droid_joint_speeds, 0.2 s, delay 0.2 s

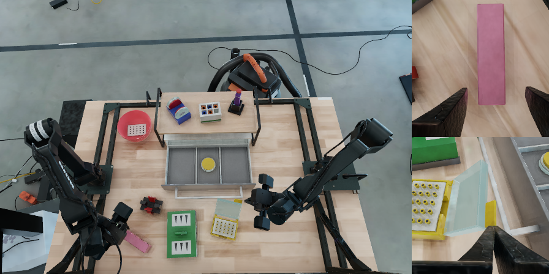R joints 37 83 43 -17 32 38, -119 -144 108, 15 69 -70, 98 -21 1, 0. L joints -65 76 40 -35 -13 -32, -222 316 81, -19 -31 -93, -86 51 0, 51. Camera -291 -10 1029, 43 2 -90, -2 -100 -3

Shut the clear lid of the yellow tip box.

[0.06, -0.09, -0.12, -0.02, 0.06, 0.09, 1.00, 0.00, 0.00, 0.00, 0.00, 0.00, 0.00, 0.38]
